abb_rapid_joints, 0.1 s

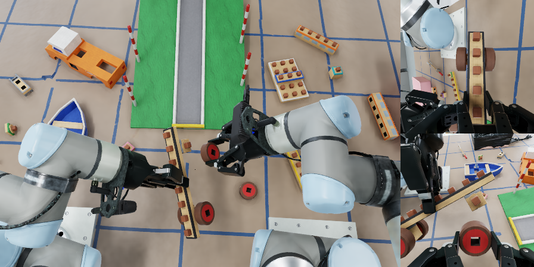R joints 86 -127 141 -101 -47 -90, 235 -68 219, 0 70 -71, 99 -7 -8, 52. L joints -105 -49 -148 -58 48 158, 157 3 221, 0 -71 -71, 0 71 -71, 32. Camera -4 -44 900, 39 1 -92, 5 -100 1
T_ROB_R: MoveAbsJ [86.1,-126.8,141.3,-100.8,-46.6,-89.9], vmax, fine, tool0;
T_ROB_R: g_MoveTo 52.0;
T_ROB_L: MoveAbsJ [-105.1,-49.3,-147.7,-57.5,47.7,158.4], vmax, fine, tool0;
T_ROB_L: g_MoveTo 32.0;

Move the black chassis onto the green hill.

T_ROB_R: MoveAbsJ [84.4,-128.3,138.6,-95.1,-46.8,-92.2], vmax, fine, tool0;
T_ROB_R: g_MoveTo 12.1;
T_ROB_L: g_MoveTo 0.0;
